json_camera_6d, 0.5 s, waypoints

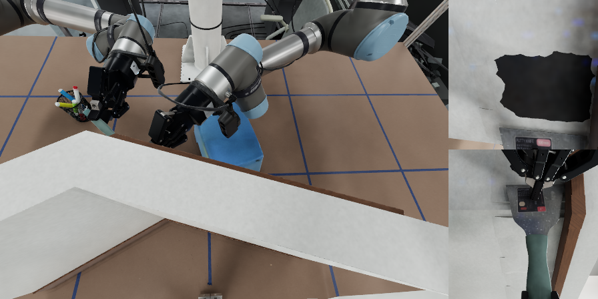R -271 -66 404, -12 90 -42, 5 -42 -91, 27. L -153 11 376, -66 74 -14, -10 -27 -96, 1. Camera 703, 5 -42 -91
{"right": {"position": [-0.271, -0.066, 0.404], "rotation": [0.992, 0.126, -0.004, 0.049, -0.421, -0.906], "gripper": 0.027}, "left": {"position": [-0.153, 0.011, 0.376], "rotation": [0.748, 0.617, -0.245, -0.095, -0.266, -0.959], "gripper": 0.001}}

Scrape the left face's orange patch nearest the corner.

{"right": {"position": [-0.261, -0.057, 0.399], "rotation": [0.992, 0.125, -0.002, 0.050, -0.413, -0.909], "gripper": 0.000}, "left": {"position": [-0.143, 0.019, 0.372], "rotation": [0.749, 0.612, -0.255, -0.102, -0.274, -0.956], "gripper": 0.001}}
